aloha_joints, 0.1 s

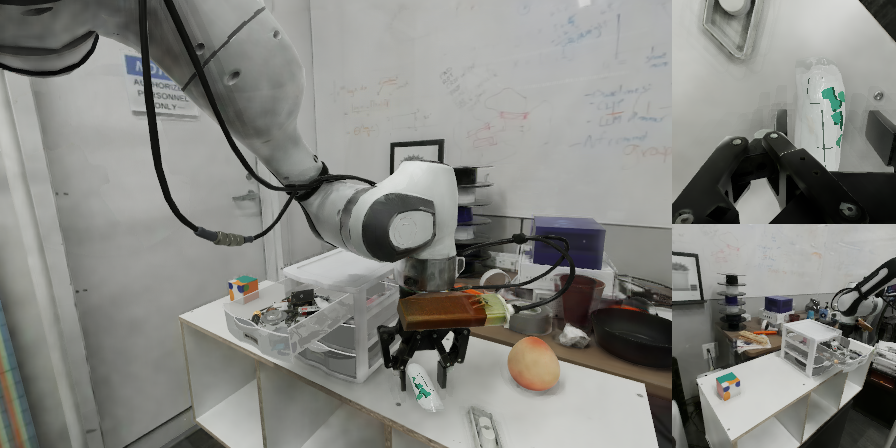R joints -11 46 -6 -91 6 136 -64, 662 -190 23, -2 0 -100, -69 72 2, 61. Camera 224 -394 381, 75 63 -19, 64 -77 -5
[-0.188, 0.806, -0.107, -1.584, 0.109, 2.372, -1.114, 0.69]

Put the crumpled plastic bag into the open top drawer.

[-0.191, 0.826, -0.102, -1.583, 0.113, 2.414, -1.120, 0.71]
